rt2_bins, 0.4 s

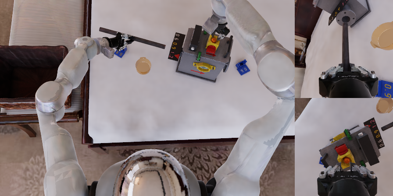R 643 -301 299, 12 -16 -98, 70 71 -4, 24. L 757 64 99, 49 -69 -53, -58 19 -79, 16. Camera 51 11 1278, 31 -1 -95, 0 -100 1

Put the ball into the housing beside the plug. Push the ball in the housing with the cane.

0 106 135 130 110 133 183 197 128 128 128 128 128 128 255
